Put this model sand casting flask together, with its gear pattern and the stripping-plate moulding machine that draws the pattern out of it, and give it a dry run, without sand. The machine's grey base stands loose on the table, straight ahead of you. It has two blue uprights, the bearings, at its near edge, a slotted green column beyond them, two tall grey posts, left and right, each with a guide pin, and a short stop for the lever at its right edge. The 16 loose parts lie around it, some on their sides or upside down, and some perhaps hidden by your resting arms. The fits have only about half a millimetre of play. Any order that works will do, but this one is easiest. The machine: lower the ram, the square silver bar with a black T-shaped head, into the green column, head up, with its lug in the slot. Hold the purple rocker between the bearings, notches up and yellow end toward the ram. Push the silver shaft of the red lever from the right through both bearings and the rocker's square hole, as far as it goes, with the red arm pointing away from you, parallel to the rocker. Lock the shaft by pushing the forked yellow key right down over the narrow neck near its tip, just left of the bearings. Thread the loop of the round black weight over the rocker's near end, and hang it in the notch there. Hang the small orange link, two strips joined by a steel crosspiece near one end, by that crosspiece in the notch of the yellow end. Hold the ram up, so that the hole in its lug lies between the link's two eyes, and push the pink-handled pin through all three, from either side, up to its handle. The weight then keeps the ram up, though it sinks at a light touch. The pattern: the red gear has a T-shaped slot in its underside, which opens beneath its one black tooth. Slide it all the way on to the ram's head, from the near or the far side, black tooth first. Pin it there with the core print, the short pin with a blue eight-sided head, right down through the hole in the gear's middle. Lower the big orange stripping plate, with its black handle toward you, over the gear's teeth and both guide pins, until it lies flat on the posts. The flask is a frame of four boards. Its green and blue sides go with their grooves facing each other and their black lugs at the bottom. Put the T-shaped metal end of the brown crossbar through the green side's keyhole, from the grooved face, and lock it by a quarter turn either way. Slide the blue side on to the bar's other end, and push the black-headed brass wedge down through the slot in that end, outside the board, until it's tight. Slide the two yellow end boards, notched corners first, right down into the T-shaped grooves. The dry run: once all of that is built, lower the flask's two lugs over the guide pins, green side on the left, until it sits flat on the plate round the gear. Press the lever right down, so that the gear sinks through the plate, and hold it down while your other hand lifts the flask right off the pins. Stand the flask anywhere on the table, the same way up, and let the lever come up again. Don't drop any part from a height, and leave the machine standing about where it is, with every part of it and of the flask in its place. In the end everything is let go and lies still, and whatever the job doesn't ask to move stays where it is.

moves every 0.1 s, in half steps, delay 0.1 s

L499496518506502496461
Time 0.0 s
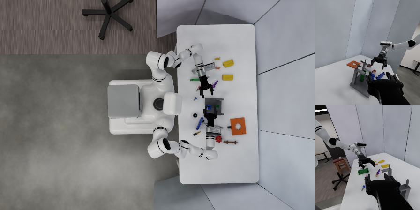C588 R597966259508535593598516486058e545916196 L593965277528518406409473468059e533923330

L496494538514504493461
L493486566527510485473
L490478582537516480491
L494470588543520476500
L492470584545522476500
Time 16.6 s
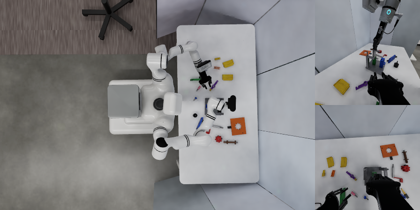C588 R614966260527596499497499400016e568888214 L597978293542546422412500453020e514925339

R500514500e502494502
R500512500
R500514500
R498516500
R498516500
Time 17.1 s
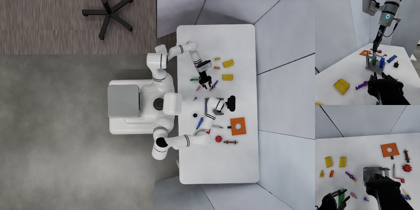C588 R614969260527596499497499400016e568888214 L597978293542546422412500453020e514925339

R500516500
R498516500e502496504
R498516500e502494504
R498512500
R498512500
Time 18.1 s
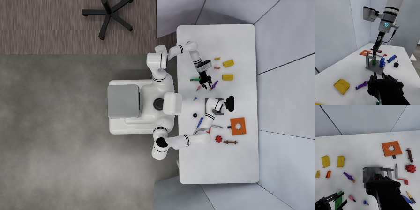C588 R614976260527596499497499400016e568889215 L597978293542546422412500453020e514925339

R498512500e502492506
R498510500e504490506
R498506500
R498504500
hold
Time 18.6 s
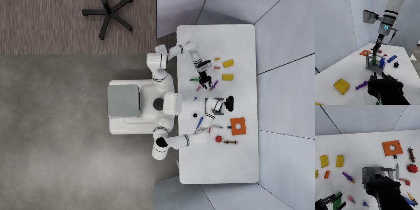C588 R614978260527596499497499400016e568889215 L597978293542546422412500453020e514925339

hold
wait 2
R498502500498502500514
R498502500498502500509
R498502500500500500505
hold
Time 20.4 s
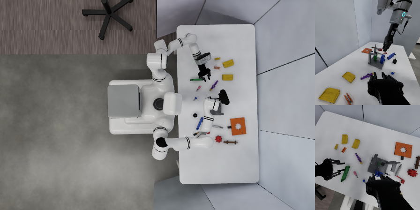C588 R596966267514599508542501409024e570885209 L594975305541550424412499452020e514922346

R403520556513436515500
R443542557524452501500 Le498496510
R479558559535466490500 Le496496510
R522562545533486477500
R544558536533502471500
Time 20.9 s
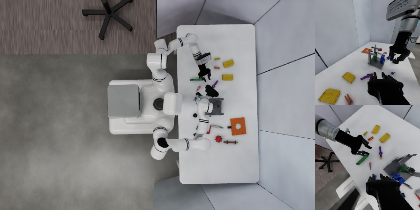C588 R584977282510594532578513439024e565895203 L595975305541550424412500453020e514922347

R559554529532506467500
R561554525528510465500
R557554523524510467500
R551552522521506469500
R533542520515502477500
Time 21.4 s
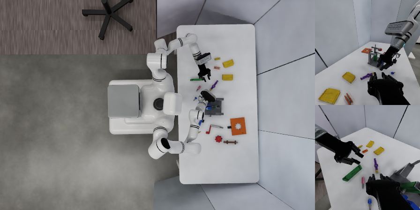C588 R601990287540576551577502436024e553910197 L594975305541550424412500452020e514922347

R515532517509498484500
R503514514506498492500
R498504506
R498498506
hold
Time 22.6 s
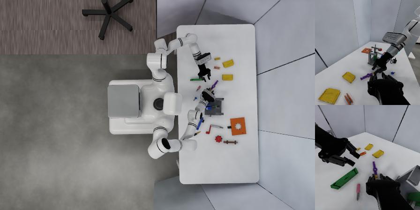C588 R606995292543572554578500437024e550914202 L594975305541550424412500452020e514922347

R502514506
R500514508
R500508510
R498510508
R498512506
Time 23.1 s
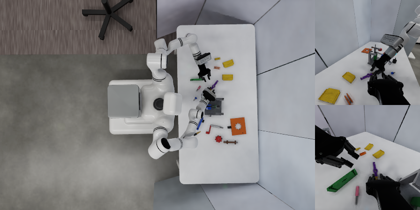C588 R607998292543572554578500437024e550913205 L594975305541550424412500452020e514922347

R500512506
R500506506
R498500504
R496500502
hold
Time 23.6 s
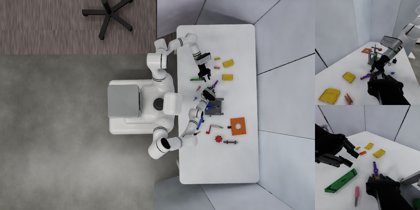C588 R607999293543572554578500437024e550913206 L594975305541550424412500452020e514922347

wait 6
R500502498500498500500
hold
hold
hold
hold
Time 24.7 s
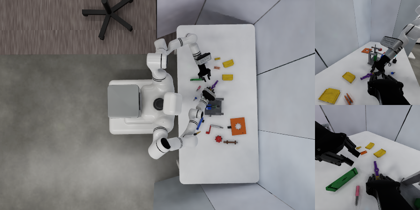C588 R606999293542572555579500438024e550913206 L594975305541550424412500452020e514922347

R500500500500500498482
R500500500500500500482
R496502502500500502491
R498500502498498500495
R500500498498500498495
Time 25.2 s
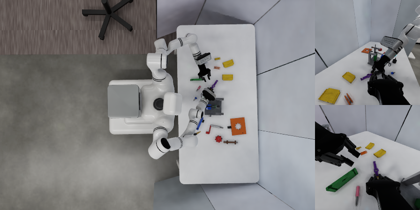C588 R606999293542572555579500439012e551913206 L594975305541550424412500452020e514922347

R500500498500500500495
hold
hold
hold
hold
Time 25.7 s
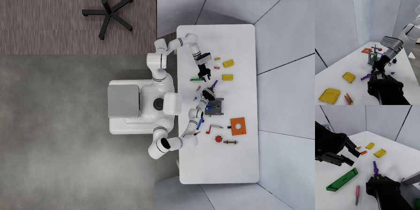C588 R606999293542572555579500439012e551913206 L594975305541550424412500452020e513922347

hold
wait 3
R500482500 L490494496506500504494
R500464500 L480488491512500511494
R498454502500494490490 L463482484519500519495
R496452500499488482490 L451480482527500527500
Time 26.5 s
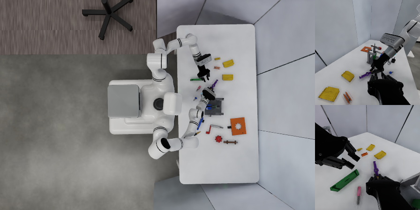C588 R605993294543571556580498441012e550913202 L591973303537559428413495451015e511922348

R486462499495474470490 L445482481533502530500
R482472499492464460490 L445486483537500532500
R478474493490460453490 L455492484535500528500
R476470493490458452490 L465498484533502524500
R473468483492460454490 L478506489523500517500
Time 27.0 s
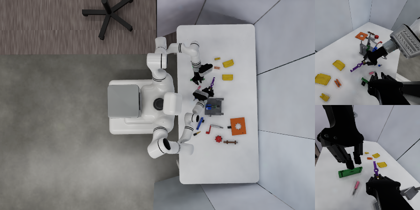C588 R602985294547560564588464469012e544916193 L578970299519583447417485447014e513920350

R475460475490456452490 L492508492516502511500
R478460461488454449490 L498508496508500506500
R480456457486452447490 L502500496
R482456451486452447490
R484452449488450447490
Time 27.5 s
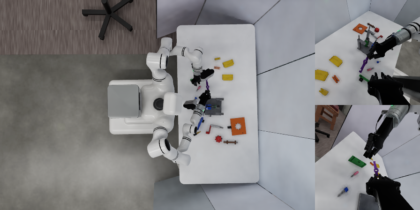C588 R595974287541546579565425510012e540914178 L576972298512589456417485446014e520920349

R486454449490450448490
R488456453492450448490
R492472464494456450490
R495484476498460452490
R492500496502472466490
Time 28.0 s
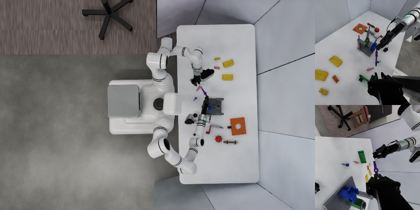C588 R591965275522536591507407535011e548902168 L576972298512589456417484446014e520920349

R498508510503482478490
R493504514502490490490e511504519
R494498510
R496494506
hold
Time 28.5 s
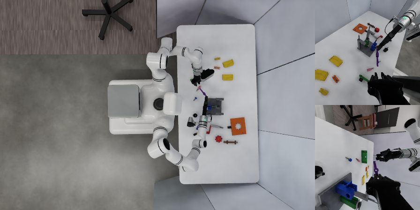C588 R591966276519534592495406535012e550902171 L576972298512589456417484446014e521920349

hold
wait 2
L509500488
L517500477
L519502469498502500500
L517502471
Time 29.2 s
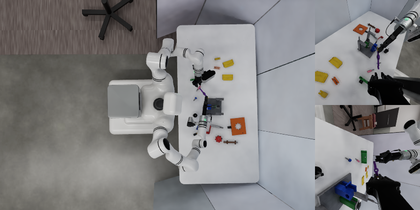C588 R591966277518533592495406535011e550902170 L578972295512589456418484446014e523920347

L515502475496502500500
L509500484
L504506490
L504510490
L503510488
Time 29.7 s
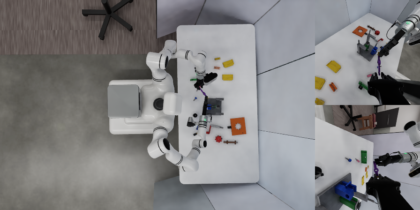C588 R591966277518533592495406535011e550902170 L581973291512588454417483446014e526921345

L502508490
L502510492
L502512494e500496508
L500510494e499496512
L500506500
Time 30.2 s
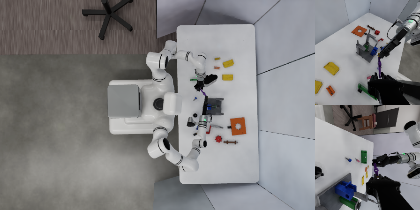C588 R591966277518533592495406535011e550902170 L582975289512588454417483447014e526921344

hold
hold
hold
L498502500500500500486
L498500500500500500486
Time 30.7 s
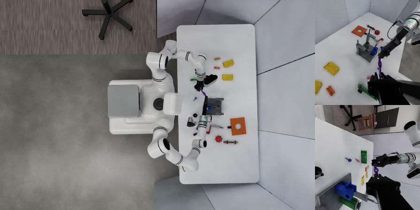C588 R591966277518533593495406535011e550902170 L582975288512588454417483447010e526920345

L500500502500500500494
L502500502500500500495
L502500502500500500495
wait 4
R500502500500500500514
R500502500500500500509
R500500500500500500506
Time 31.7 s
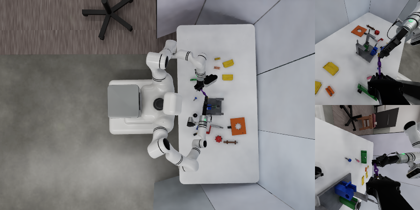C588 R591966276518533592495406535017e550902170 L582975289512588454417483447006e526920345

L496500494
L496500494
L496500494
R503494484 L499498488504492502495
R506488466 L499498482506484504495
R510484446 L501500470512470507495
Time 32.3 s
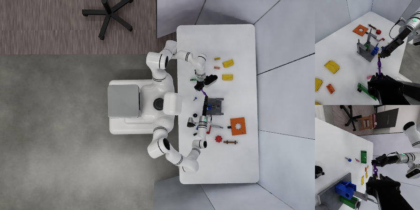C588 R591965275518533593495406534020e550900169 L582975288513589456420483443006e527921343

R511480440 L502502464516456511495
R516472419504508504500e500452458 L502502454516450509495e529508445
R521464401506514508500e490450452 L502506456518446507495e533504439
R537456384513530517500 L504508460518446503495
R538456378523540521500 L504510460518446501495
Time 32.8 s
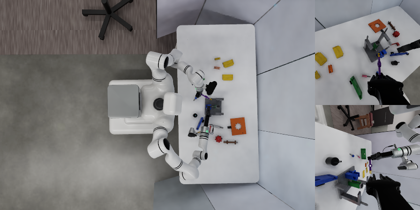C588 R595958256523530592502405530020e547892160 L582977279521595477455489411006e532923330

R533466383529544525500 L500514464514450499495
R535466393531546525500 L501516470512454497495e545480470
R534470405535544524500 L505516486510468496495e543480488
R532474413539542524500 L508512494506482496495
R530478423541542526500 L506506500502490498495
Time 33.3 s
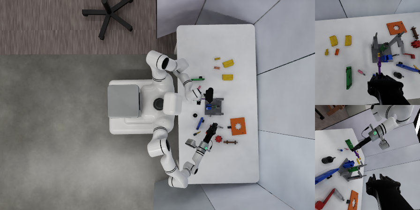C588 R604948229553513584530405496020e532893150 L582981273526596498494499400006e539921318

R529478427543540526500 Le522488509
R529480431545538526500 Le529482517
R529482435547538526500 L504500504
R527486439549536528500 L504500502
R525490441551534528500 Le524484511
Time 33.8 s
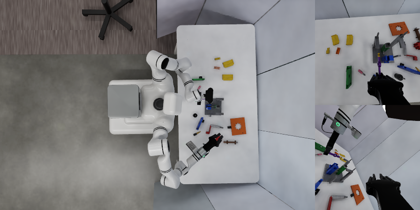C588 R612942210580499560542430443020e520898150 L583981273527596499496500400006e543918320

R525496445553534530500 Le533478518
R522500449555532533500 L504498504
R520508455556528535500
R520514461556526539500e466504500
R513524475552524542500e464498498 Le537470516
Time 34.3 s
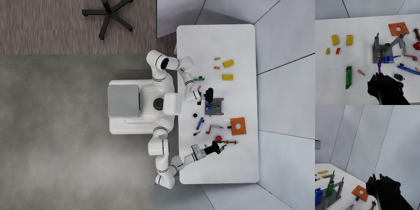C588 R618942198593500538537476410020e513900151 L583981273527596499496500400006e546916322

R505536484550522546500 Le541466518
R498546498540516546500 L506498504
R494550508530512545500
R491546516518508537500 L496502500
R489536518511506527500 Le528474507
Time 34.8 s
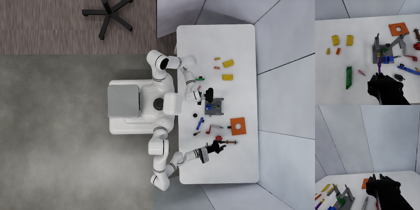C588 R618952198593526527522521405020e507899150 L583981273527596499496500400006e550913324

R489530520507504520500 Le530472509
R491526518507504518500 L504498504
R491528520503504520500
R491532524501504522500
R486546535495506528500 Le522478503
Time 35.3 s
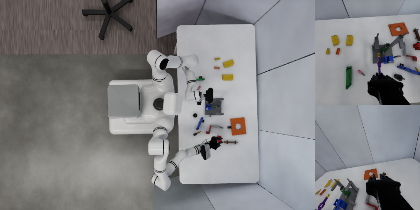C588 R615961203587543525514527405020e511899151 L583981273527596499496500400006e553910325

R482558547487508531500 Le524476503
R477572567479512531500e601544559 L504498500
R472584579473514531500e591580604
R466588593477520525500
R474582583477526515500
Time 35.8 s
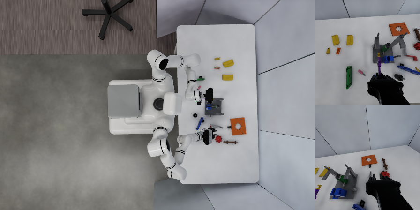C588 R609980215574568504497509400020e533906162 L583981273527596499496500400006e555908326

R481558563490522508500 Le516482501
R490530544500518500500 Le518480501
R500512510500512498500 L504498502
R500502508
hold
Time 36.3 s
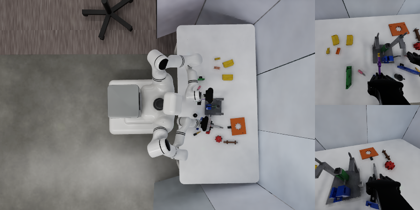C588 R606991225570571488481502402020e536919185 L583981273527596499497500400006e557906326

hold
hold
hold
hold
hold
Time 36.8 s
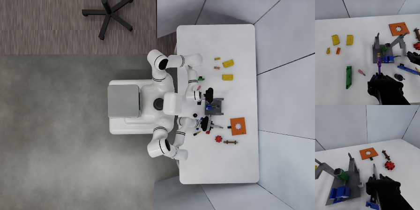C588 R606991225570571488481502402020e536919186 L583981273527596499497500400006e558905326

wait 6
R510512498
R520522497
R516518501
R510518502
R508520502
R506516502
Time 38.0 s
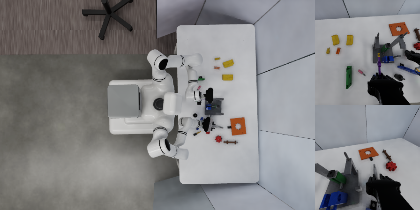C588 R610995224570570487480501402020e537919187 L583981273527596499497500400006e558905326

R506512504e516494505
R504508502e518492503
R504508500
R504512498
R502514500
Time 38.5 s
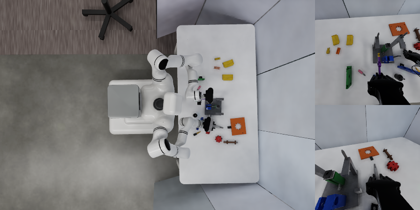C588 R611998224570570487480502402020e539918188 L583981273527596499497500400006e558905326

R500510506
R500506506
R500502506
R498502504
hold
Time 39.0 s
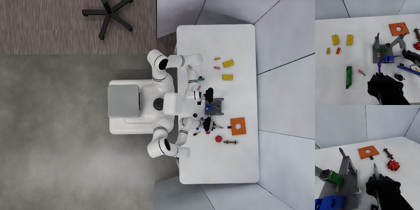C588 R611999224570570488481502402020e539918189 L583981273527596499497500400006e558905326

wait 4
R500500500502502500486
R500500500502502500486
R500500500500500500493
R500500500500500500494
R500500500500500500494
hold
R500482500
R500464500
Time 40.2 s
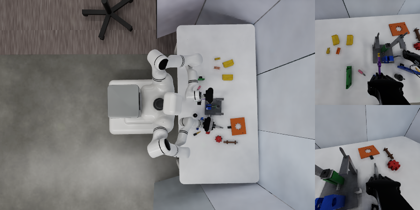C588 R611999225570571488481503402013e540917186 L583981273527596499497500400006e558905326

R502464492496488504490
R502472492494474508490
R498474490492458508490
R492474490492444508490 Le510488496
R493474484490440506490 Le512486497
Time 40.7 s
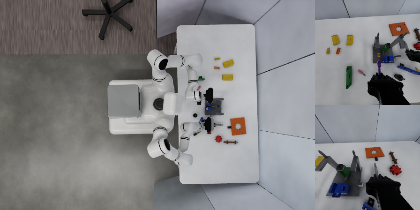C588 R609991227565575507512498401013e544908174 L583982273527596499497499400006e558905326

R495472480490440504490
R493474486492438502490e505418428 L505496488
R493474486492438500490e503418442 L507490476
R489478487494442500490 L516484451
R491478488492440498490 L523484437
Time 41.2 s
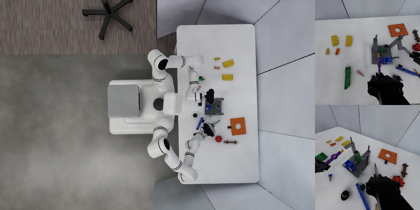C588 R604986226551578536565493424013e548889158 L585980269527596499498500400006e560903322

R492478490494438496490 L517500445
R492480496498436494490 L508520462e508484462
R490486498500436492490 L505528484e507486480
R486492501502438490490 L502524494
R482502509509442486490 L500514498
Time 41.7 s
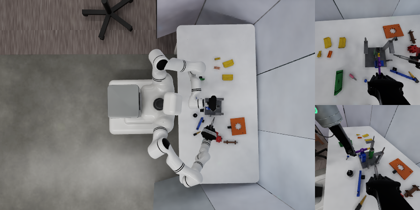C588 R602982225530577557594487467013e552878156 L588983261527596499496500400006e562900314

R481508521515444485490 L498506498
R478516541512466493490 Le510482494
R485512559510488498490 Le514478495
R493504556506496498490e493532512 L504496500
R502502538e494522508 L504498500
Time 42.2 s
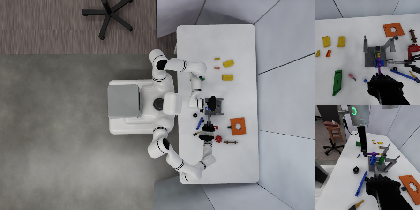C588 R599984235517569571598480496013e552887161 L588984260527596499496500400006e563899314

R499504518
R502500506
R504498500
R504498500
hold
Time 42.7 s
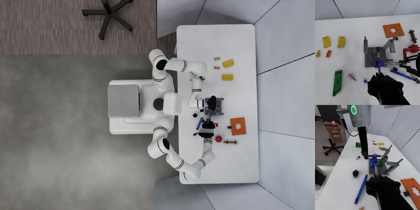C588 R598985237517569571598480497013e551889161 L588984260527596499497500400006e563898313

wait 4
L500502500
L498506498502498500495
L498508498
L496508498
L500510500e506490498
L498512498e506488498
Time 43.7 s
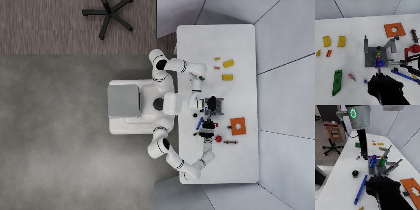C588 R598984237517569571598479497013e551889161 L588986260527596500498501400006e563898312

L504510500
L504510500
L502510500
L502512500
L502514500
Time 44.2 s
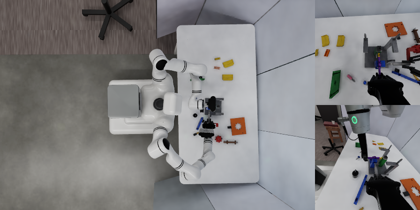C588 R598984237517569571598479497013e551889161 L589988260527596500498500400006e563897312

L500512500e504490498
L498510500e506488498
L502504500
hold
hold
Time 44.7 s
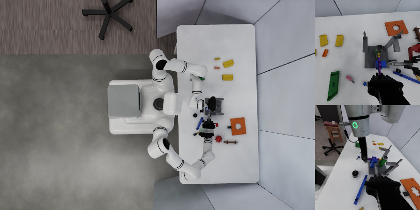C588 R598984237517569571598479497013e551889161 L589990260527596500497501400006e564896311

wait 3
R500502500500502500490
R502502506
R500500510
R497500512
R495502514
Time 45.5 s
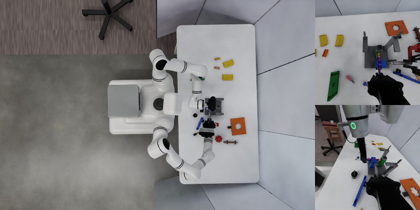C588 R599984238518569570598479495013e552889161 L589990260527596500497501400006e564896311

R497504514
R497502516
R497502516
R497502516e496510502
R497502512e492510500
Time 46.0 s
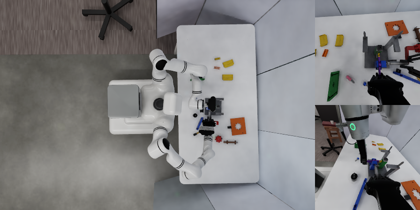C588 R599984241518569570598479496013e552890162 L589990260527596500497501400006e564896311

R496502510
R497500512
R497500514
R497500516
R499500518
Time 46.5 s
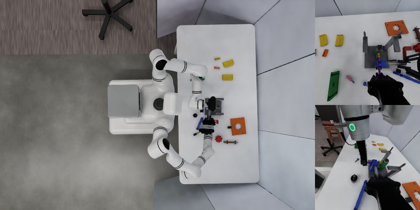C588 R599985243518569570598479496013e552891163 L589991260527596500498501400006e564896311

R500500500
R500500500
hold
hold
hold
